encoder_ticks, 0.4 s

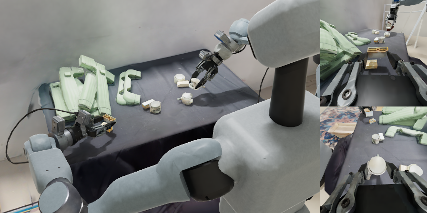R joints 28 44 -70 60 53 -3 -72, 599 -167 89, 4 71 -70, 100 -4 2, 49. L joints 19 -35 20 -59 -58 -7 71, 582 237 60, 32 -92 -21, -94 -34 5, 54. Camera -367 515 900, 69 -37 -62, -47 -88 0
2361,2550,1248,2733,2653,2013,1232,49,2260,1655,2274,1374,1389,1972,2857,54

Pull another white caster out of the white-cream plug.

2367,2575,1211,2681,2540,1956,1231,5,2263,1673,2281,1426,1426,1937,2824,14
